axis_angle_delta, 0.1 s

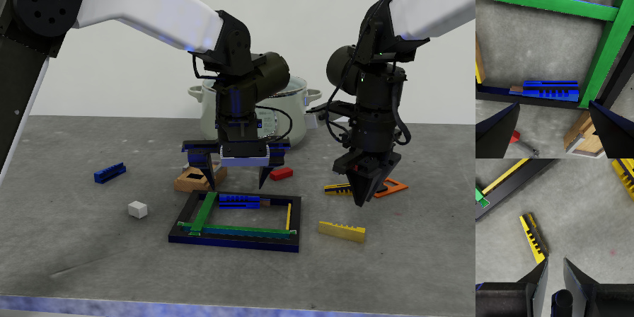R 295 -168 62, 9 1 -100, 78 -63 6, 16. L 360 27 48, 27 2 -96, -12 99 -1, 73. Camera -338 -46 368, 93 9 -37, 10 -99 0

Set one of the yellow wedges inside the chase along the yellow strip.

right position: -0.9 1.5 -1.0; rotation: -0.09 0.32 0.94 11.1; gripper: 1.6
left position: -0.8 3.1 0.7; rotation: -0.25 0.04 0.97 11.4; gripper: 7.3
